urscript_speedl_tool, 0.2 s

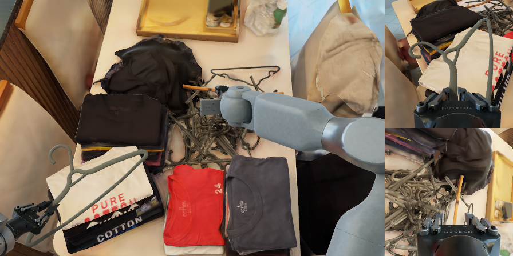R 80 1023 632, -13 80 59, -4 -60 80, 45. L -398 1043 288, 34 71 62, 84 6 -54, 18. Camera 1227, 0 89 46, 100 0 0

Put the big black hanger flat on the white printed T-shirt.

speedl(in_tool([-0.208, 0.003, 0.187, -0.33, -0.20, 0.20]), a=5) # right
rq_move(154) # right
speedl(in_tool([-0.061, 0.003, 0.045, 0.00, -0.01, -0.03]), a=5) # left
rq_move(255) # left
